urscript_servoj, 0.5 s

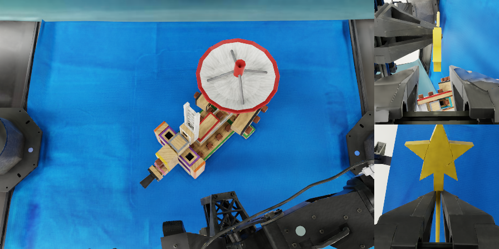R joints 26 9 -3 -3 60 16, -207 -25 210, -12 39 -91, 98 21 -4, 4. L joints -50 1 24 79 54 -19, -224 59 240, 16 -90 -40, -13 38 -92, 29. Camera -174 -5 791, 30 2 -95, 2 -100 -2
servoj([0.4598, 0.1570, -0.0485, -0.0569, 1.0394, 0.2788]) # right
rq_move(242) # right
servoj([-0.8644, 0.0128, 0.4265, 1.3746, 0.9350, -0.3380]) # left
rq_move(150) # left

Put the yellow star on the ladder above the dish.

rq_move(255) # right
servoj([-0.8172, 0.0650, 0.3937, 1.3884, 0.8900, -0.3275]) # left
rq_move(149) # left
